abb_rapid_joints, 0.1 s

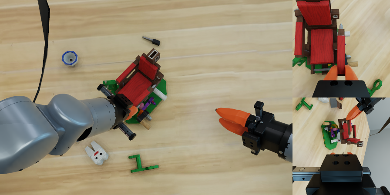R joints 36 69 -38 4 13 -88, 247 -166 231, 52 65 -56, 49 31 82, 26. L joints -52 107 -85 38 1 -4, 298 25 170, 30 -40 -87, -75 -66 4, 11. Camera 138 1 756, 30 -2 -95, -8 -100 0
T_ROB_R: MoveAbsJ [35.7,68.6,-38.1,4.1,12.6,-88.4], vmax, fine, tool0;
T_ROB_R: g_MoveTo 25.8;
T_ROB_L: MoveAbsJ [-51.7,107.1,-85.3,37.9,0.6,-3.9], vmax, fine, tool0;
T_ROB_L: g_MoveTo 11.5;

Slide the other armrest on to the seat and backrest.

T_ROB_R: g_MoveTo 26.0;
T_ROB_L: MoveAbsJ [-52.0,108.1,-86.0,38.4,1.7,-4.7], vmax, fine, tool0;
T_ROB_L: g_MoveTo 0.0;
